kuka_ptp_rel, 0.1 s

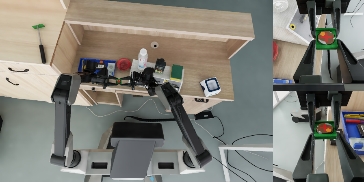R joints 30 159 -96 -56 63 -14, 424 70 134, -3 100 -3, 100 3 0, 30. L joints -10 140 -87 5 -64 64, 423 101 138, 2 -93 -36, -100 -2 0, 31. Camera 54 -10 1018, 33 -1 -94, 0 -100 1

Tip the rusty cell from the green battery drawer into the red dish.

R: GRIP(0.0)
L: PTP_REL {A1 0.00, A2 0.00, A3 -0.05, A4 0.09, A5 0.03, A6 0.05}
L: GRIP(0.0)
